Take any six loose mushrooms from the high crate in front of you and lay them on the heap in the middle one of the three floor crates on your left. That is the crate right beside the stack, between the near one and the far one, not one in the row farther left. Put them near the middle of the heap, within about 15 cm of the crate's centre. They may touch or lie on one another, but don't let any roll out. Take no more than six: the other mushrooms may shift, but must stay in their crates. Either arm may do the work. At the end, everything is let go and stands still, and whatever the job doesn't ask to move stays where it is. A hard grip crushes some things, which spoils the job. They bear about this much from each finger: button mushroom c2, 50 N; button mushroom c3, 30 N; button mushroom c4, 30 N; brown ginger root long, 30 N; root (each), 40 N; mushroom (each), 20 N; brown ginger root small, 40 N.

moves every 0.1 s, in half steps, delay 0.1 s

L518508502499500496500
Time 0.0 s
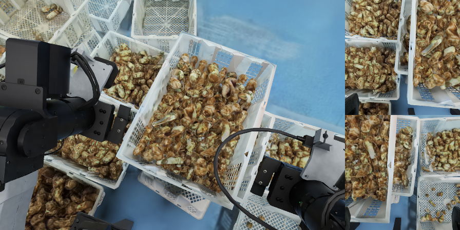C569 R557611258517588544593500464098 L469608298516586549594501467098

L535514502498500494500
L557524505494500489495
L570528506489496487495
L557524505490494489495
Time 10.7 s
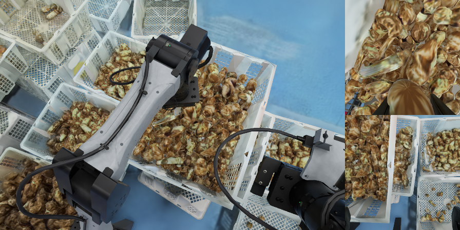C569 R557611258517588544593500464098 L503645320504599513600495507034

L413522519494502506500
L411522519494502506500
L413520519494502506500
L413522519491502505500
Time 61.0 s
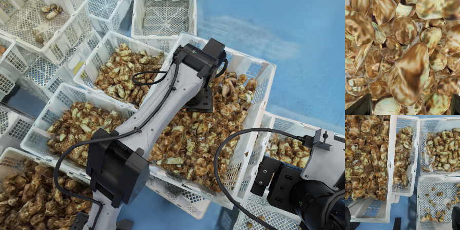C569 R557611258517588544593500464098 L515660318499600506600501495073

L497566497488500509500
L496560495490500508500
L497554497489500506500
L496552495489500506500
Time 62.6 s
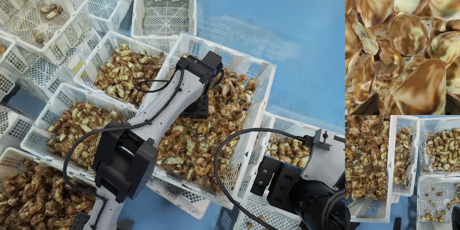C569 R557611258517588544593500464098 L515672318496600500600504495058

L500498500500500500495
L499498503500500500495
L499498503500500500495
L499498503500500500495
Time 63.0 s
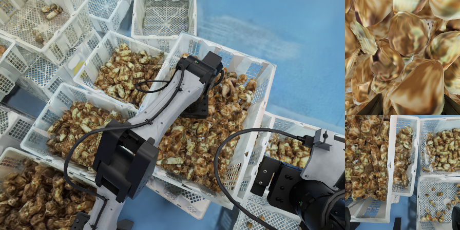C569 R557611258517588544593500464098 L515672317496600500600504495051

L501498502502500499495
L501498502502500499495
L499498503500500500495
L498498501500500500495
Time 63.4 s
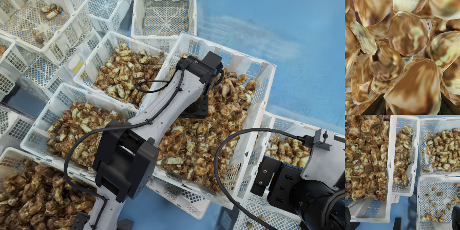C569 R557611258517588544593500464098 L515672317496600500600504495047

L501498502502500499495
L501498502502500499508
hold
hold
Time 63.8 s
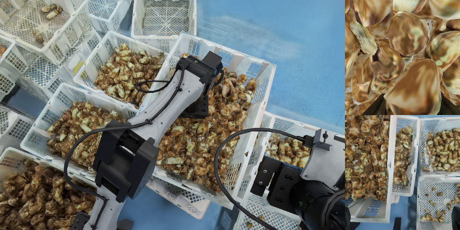C569 R557611258517588544593500464098 L515672317496600500600504495047

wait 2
L500480500
L500464500504500499500
L498434505509500495500
L493406511516500490500
L467386520517498489500
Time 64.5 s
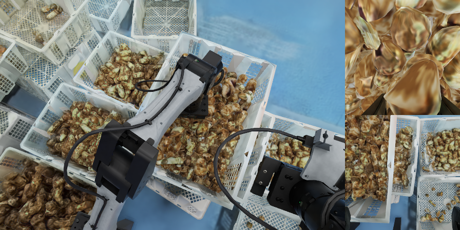C569 R557611258517588544593500464098 L514670317496600499600504495047

L444368527519496489500
L422384537519492489500
L414410538518490491500
L418434527513492495500
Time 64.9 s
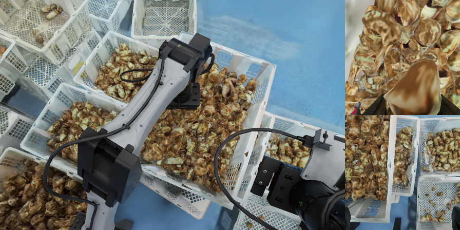C569 R557611258517588544593500464098 L506657321499600504600501499047

L418452521509490497500
L416460520509486497500
L412464515508484497500
L409470514508484499500
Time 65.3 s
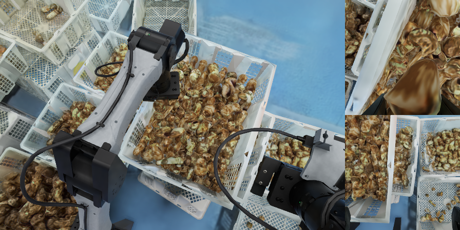C569 R557611258517588544593500464098 L490652326499600507600500509047

L412474515506484500500
L414476516506484500500
L413480517506482500500
L413482517506482500500
